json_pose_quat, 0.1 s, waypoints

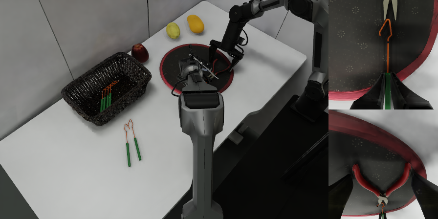R 353 -259 20, -6 34 -94, -99 -13 1, 88. L 332 -77 20, 4 -32 -95, -99 -13 1, 7. Camera -14 451 839, 38 -39 -84, -71 -71 1
{"right": {"position": [0.353, -0.259, 0.020], "rotation": [0.109, -0.740, 0.649, 0.136], "gripper": 0.088}, "left": {"position": [0.332, -0.077, 0.020], "rotation": [0.112, 0.742, -0.649, 0.122], "gripper": 0.007}}

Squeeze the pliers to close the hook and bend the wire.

{"right": {"position": [0.352, -0.259, 0.020], "rotation": [0.114, -0.741, 0.648, 0.136]}, "left": {"position": [0.328, -0.080, 0.024], "rotation": [0.116, 0.744, -0.647, 0.119], "gripper": 0.000}}
